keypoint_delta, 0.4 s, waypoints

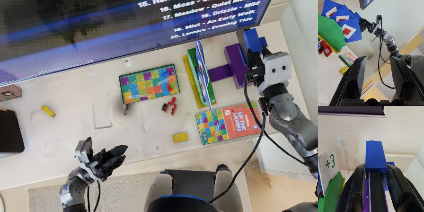R 152 652 247, -24 24 94, 97 -1 25, 25. L -180 741 16, 83 -37 42, 2 -73 -68, 34. Camera 850, -11 98 18, 99 12 0

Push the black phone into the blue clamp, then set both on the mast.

R498515500521502505472503492 L500500500500497497500503503
